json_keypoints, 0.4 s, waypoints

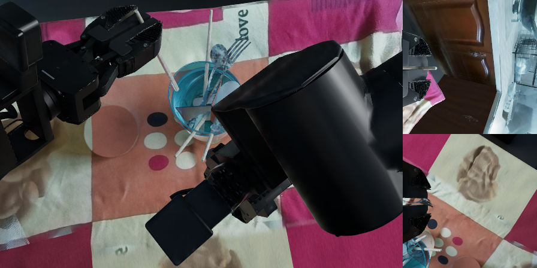R 250 -13 244, -3 11 -99, 85 53 3, 10. L 467 66 348, 62 -70 -35, -70 -70 14, 4. Camera 167 37 903, 26 -4 -97, -14 -99 0
{"right": {"points": [254.5, -26.3, 362.9, 237.9, -21.1, 243.3, 263.0, -5.4, 244.1]}, "left": {"points": [392.0, 150.4, 390.0, 458.4, 58.0, 349.9, 475.4, 74.9, 346.5]}}

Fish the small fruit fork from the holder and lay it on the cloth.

{"right": {"points": [241.8, 4.9, 217.6, 251.5, -15.5, 99.3, 265.3, -1.1, 99.6]}, "left": {"points": [389.2, 136.1, 318.7, 456.8, 45.1, 278.2, 470.9, 59.0, 275.4]}}
